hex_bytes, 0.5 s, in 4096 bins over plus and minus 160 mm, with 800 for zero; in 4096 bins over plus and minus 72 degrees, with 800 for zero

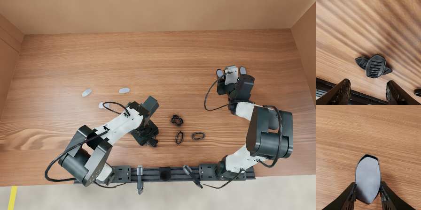R 283 847 423, -17 54 82, 98 0 20, 30. L -69 861 123, 19 93 -32, 79 5 62, 35. Camera 903, -4 95 32, 100 4 0

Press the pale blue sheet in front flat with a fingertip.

652A3A91F7C77E2838BC58478068A57FE7FF8049EF
